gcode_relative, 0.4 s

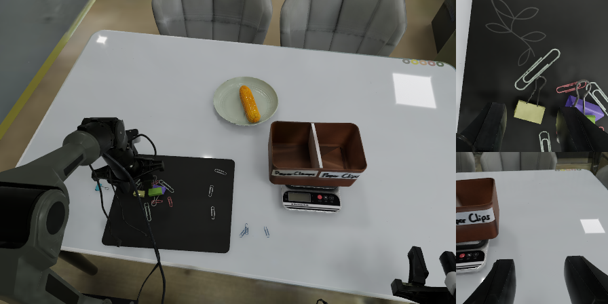R 191 -289 177, 95 0 -32, 1 -100 3, 36. L 293 315 41, 0 -3 -100, 30 -95 2, 36. Camera 4 35 733, 52 9 -85, 18 -98 0

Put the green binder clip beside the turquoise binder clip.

T1 G91 G1 X0.0 Y0.0 Z0.0 A0.0 B0.0 C0.0 S35.9
T2 G91 G1 X-0.9 Y-3.7 Z2.7 A0.3 B0.0 C0.9 S46.7
